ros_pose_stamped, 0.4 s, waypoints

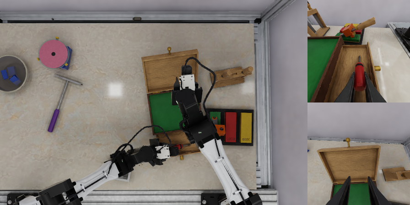R 483 -205 208, 76 9 -64, 10 -99 -3, 38. L 227 -185 54, 14 -89 -44, -99 -15 0, 19. Camera 355 -94 1230, 5 -1 -100, 0 -100 1
right_pose: {position: {x: 0.4830, y: -0.2046, z: 0.2080}, orientation: {x: -0.906, y: -0.039, z: -0.420, w: 0.034}}
right_gripper: {position: 0.0377}
left_pose: {position: {x: 0.2268, y: -0.1847, z: 0.0545}, orientation: {x: 0.645, y: -0.553, z: 0.401, w: 0.342}}
left_gripper: {position: 0.0194}

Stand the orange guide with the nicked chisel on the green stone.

right_pose: {position: {x: 0.5510, y: -0.1666, z: 0.2279}, orientation: {x: -0.880, y: -0.064, z: -0.470, w: 0.035}}
right_gripper: {position: 0.0376}
left_gripper: {position: 0.0000}
